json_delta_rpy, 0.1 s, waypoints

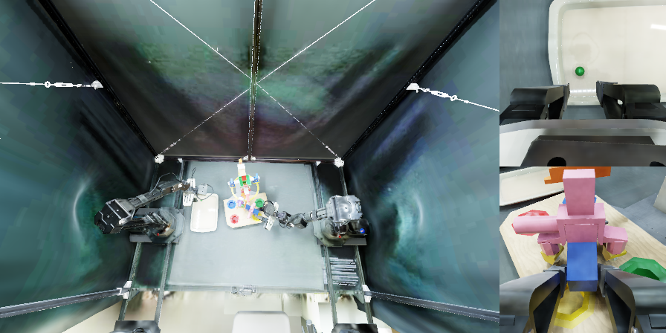R 71 -45 60, 31 82 -48, 93 -37 -3, 26. L 150 303 62, -2 -26 -96, -100 1 2, 28. Camera -218 19 1240, 44 -2 -90, 1 -100 2

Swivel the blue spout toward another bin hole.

{"right": {"position": {"x": 3.8, "y": -0.2, "z": 2.1}, "rotation": {"roll": 0.0, "pitch": -1.2, "yaw": 2.4}, "grip": 0.00}, "left": {"position": {"x": 0.4, "y": -0.4, "z": 0.3}, "rotation": {"roll": 0.2, "pitch": 0.5, "yaw": 0.0}, "grip": 0.48}}
